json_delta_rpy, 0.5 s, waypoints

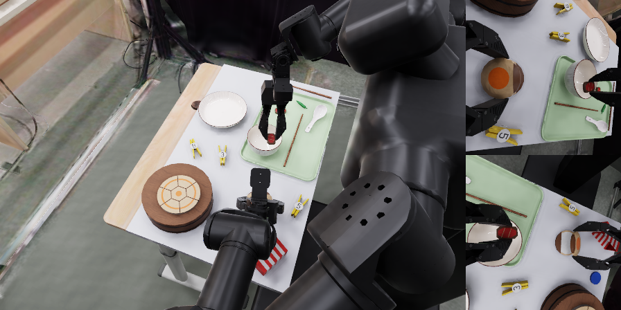R 246 -221 101, -11 30 -95, 95 33 -1, 26. L 213 -15 32, 16 -55 -82, -97 -25 -2, 77. Camera 128 427 909, 21 -54 -82, -93 -36 0

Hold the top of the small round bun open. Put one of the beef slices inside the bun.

{"right": {"position": {"x": -3.5, "y": 134.8, "z": -37.4}, "rotation": {"roll": 1.4, "pitch": -0.3, "yaw": -3.7}, "grip": 0.18}, "left": {"position": {"x": -8.7, "y": 10.9, "z": 6.6}, "rotation": {"roll": -19.8, "pitch": -4.1, "yaw": 0.6}, "grip": 0.66}}
